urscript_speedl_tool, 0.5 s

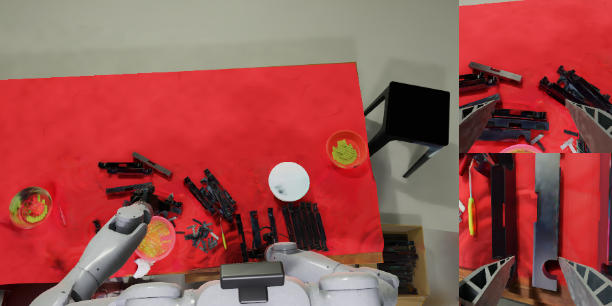R 88 1487 129, -29 94 17, 95 28 13, 50. L -269 1301 311, 16 79 59, 98 -4 -22, 83. Camera 1524, -1 94 34, 100 1 0

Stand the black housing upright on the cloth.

speedl(in_tool([0.057, 0.005, 0.002, 0.32, -0.01, 0.07]), a=5) # right
rq_move(100) # right
speedl(in_tool([0.000, 0.000, 0.000, 0.00, 0.00, 0.00]), a=5) # left
rq_move(0) # left
